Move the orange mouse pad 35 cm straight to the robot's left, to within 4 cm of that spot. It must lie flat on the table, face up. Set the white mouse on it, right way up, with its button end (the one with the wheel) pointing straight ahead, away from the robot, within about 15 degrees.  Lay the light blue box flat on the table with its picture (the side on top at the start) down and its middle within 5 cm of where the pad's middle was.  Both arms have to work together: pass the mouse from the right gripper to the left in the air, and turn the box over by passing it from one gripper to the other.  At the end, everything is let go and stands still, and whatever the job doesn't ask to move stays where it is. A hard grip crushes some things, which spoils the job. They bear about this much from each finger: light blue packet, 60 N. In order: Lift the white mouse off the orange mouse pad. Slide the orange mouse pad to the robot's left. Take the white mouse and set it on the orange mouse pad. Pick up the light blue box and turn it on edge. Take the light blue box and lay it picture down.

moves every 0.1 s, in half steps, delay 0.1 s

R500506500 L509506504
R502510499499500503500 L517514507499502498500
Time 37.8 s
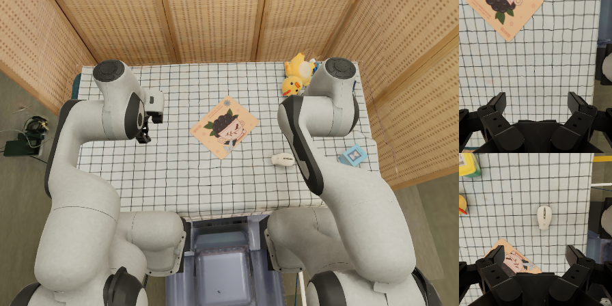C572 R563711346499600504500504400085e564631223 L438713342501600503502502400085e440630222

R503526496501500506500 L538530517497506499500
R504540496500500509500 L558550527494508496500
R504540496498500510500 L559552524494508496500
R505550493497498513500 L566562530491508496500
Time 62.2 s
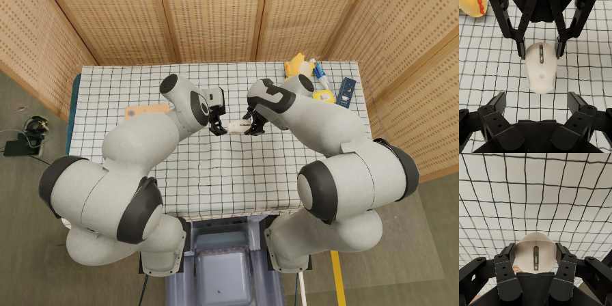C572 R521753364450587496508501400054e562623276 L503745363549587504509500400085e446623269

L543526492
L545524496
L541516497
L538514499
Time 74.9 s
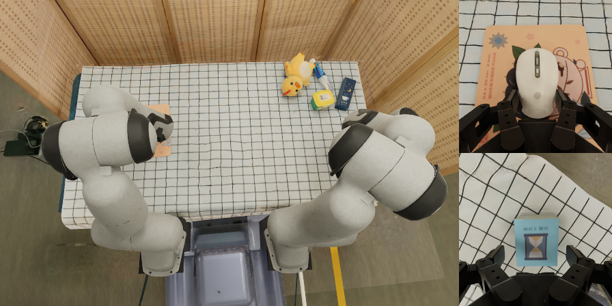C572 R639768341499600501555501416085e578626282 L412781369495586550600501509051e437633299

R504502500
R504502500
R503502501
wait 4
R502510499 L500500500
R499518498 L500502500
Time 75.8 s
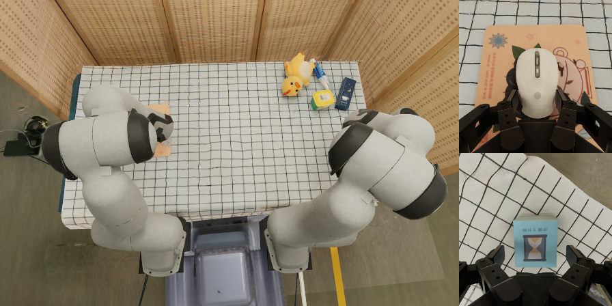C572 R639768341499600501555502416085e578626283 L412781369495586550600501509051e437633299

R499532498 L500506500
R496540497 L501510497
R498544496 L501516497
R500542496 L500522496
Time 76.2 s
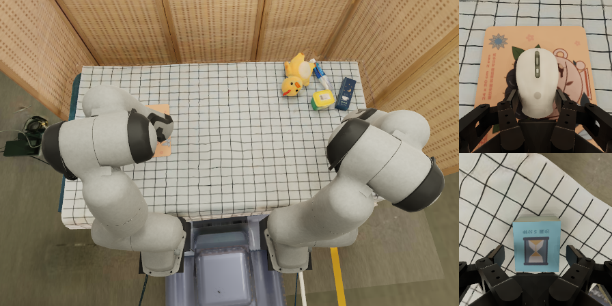C572 R639773341499600502555502416085e578628288 L413781369495586551600500510051e437633299

R500538496 L500526496e518514522
R502534499 L499530494e521516525
R503528501 L501532493
R504524503 L503532492
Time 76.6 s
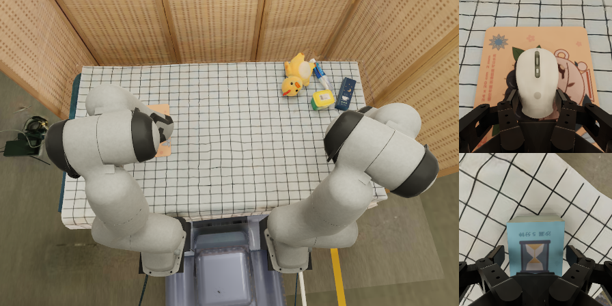C572 R638779340499600501555501416085e578630294 L412783370495585552600501509051e439634301

R504514503 L502530490
R504506503 L498526492
R504498503 L496520493
R503496505 L497516495
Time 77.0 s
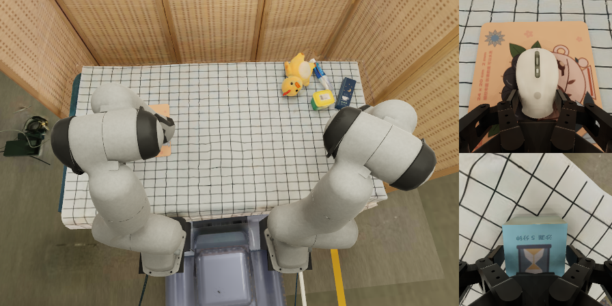C572 R639781340499600500555501417085e579632296 L413785369495586551600501509051e440635302

R502494504500498500460 L500514496497500499534e513508512
R501496502500498500460 L500512496497500499534e512508510
R500496500500498500460 L502514495497500499534
R498498501500500500460 L503516492497500499525
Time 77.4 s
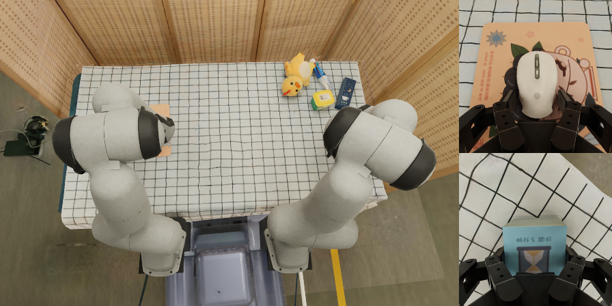C572 R639780340500600501555501417063e579632296 L412785370494585552600501509071e441635302

R496496497500498500460 L500516491496500497514
R496496497500498500460 L500518491
R496496497500498500460 L499518489
R496496497 L499518489
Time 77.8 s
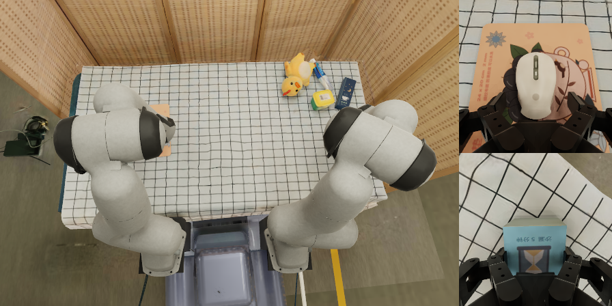C572 R639780340500600501555501417063e579632296 L413784370495585552599500510085e441635302

R496496497 L499518489
R496496497 L499518489
R496496497 L499518489
R496496497 L500516491
R496496497 L499512494
R496486497 L500494496
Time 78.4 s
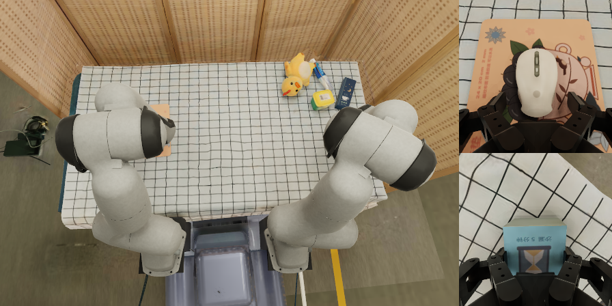C572 R639780340500600501555501417063e579632296 L412786369495586551599500510085e441636303

R496478497 L501476497
R495450498 L503436496500504500500
R494422501 L505400493
R470392506500508509490 L527374491504516500500
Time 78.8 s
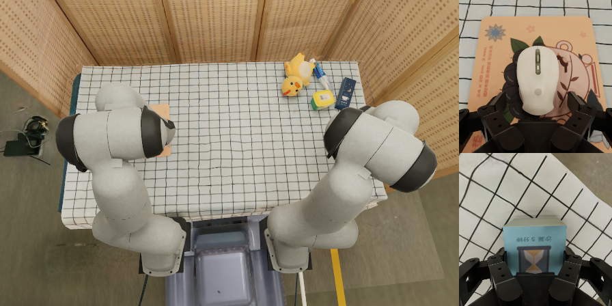C572 R641777339502600499559498419063e579630292 L412784368495587549600501509085e441634300

R445372510501512515490 L548360489508530498500
R418386514499514525490 L561382483512538496500
R401408516499516530490 L563410478511540495500
R404434514496514529490 L555438475510536497500
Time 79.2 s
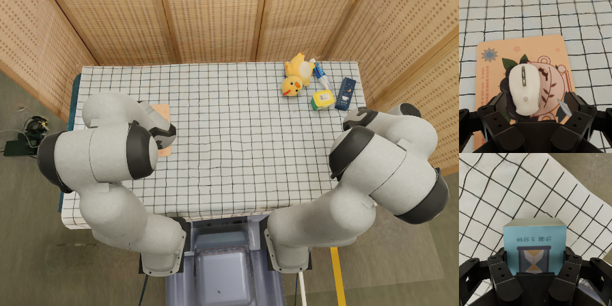C572 R633762341492600498556502417063e577625278 L420769369504586551600499493085e439628288

R406458513491514527490 L552456479508536498500
R402470515487514529490 L552462483508538498500
R402476520487514529490 L549464487508536498500
R401476525487516529490 L552460488510536497500
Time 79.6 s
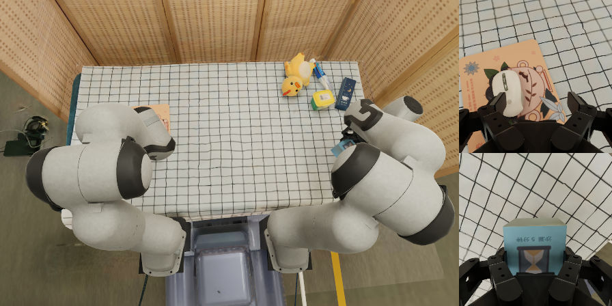C572 R621758341481598494554506416063e577624271 L427766368514585552597498477085e438625280

R400472528488516530490 L555458486510538497500
R403472526488516530490 L554456487510536497500
R403472526488516530490 L555454486510536497500
R402472524487516531490 L556454488511538499500
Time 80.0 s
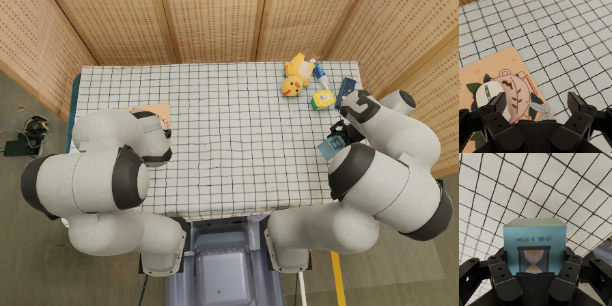C572 R607756344466594490549509414063e576623272 L434764367525583550591497459085e438624275

R407474524486516529490 L555454488511536499500
R405474525484516530490 L555454488512536496500
R403476526483516529490 L556454488513536494500
R408480526483514529490 L552456488513534494500
